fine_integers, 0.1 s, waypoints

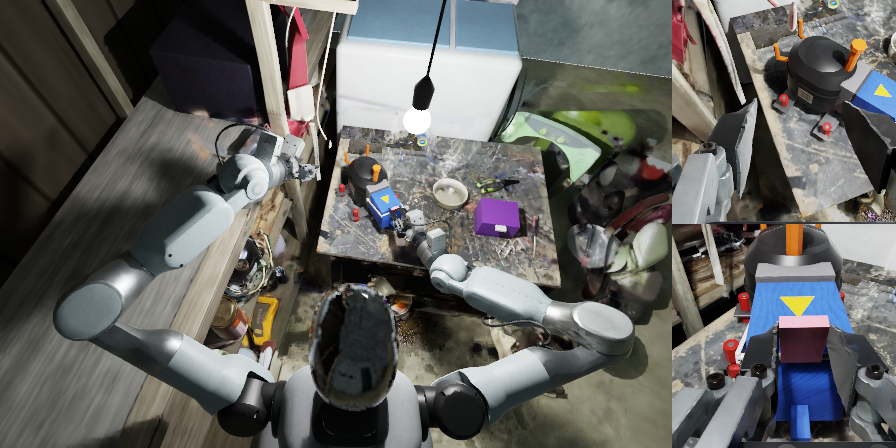R 590 -137 163, 87 42 -27, 43 -90 -1, 26. L 583 121 385, 68 -35 -64, -46 -89 0, 50. Camera -97 19 1188, 52 2 -85, 3 -100 -1
59043,-13714,16305,-22491,-5005,-16989,2618,58322,12063,38454,26004,-6399,12138,4998

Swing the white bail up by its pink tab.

64022,-11322,21558,-23432,-5372,-15994,2120,58370,12041,38459,26011,-6435,11987,4966
